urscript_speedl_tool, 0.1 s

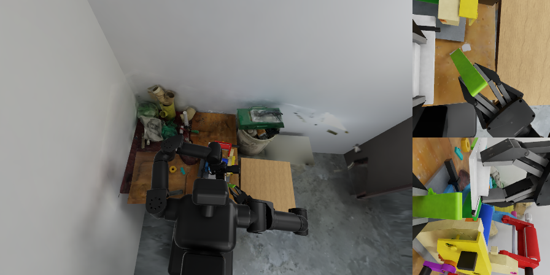R 213 1313 286, -59 16 79, 80 1 60, 25. L 140 1241 318, 24 94 -22, -9 -21 -97, 60. Camera 1424, 2 88 47, 100 -2 0

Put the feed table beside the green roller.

speedl(in_tool([0.000, 0.000, 0.000, 0.00, 0.00, 0.00]), a=5) # right
rq_move(234) # right
speedl(in_tool([0.015, 0.003, 0.004, 0.00, 0.00, 0.00]), a=5) # left
rq_move(152) # left
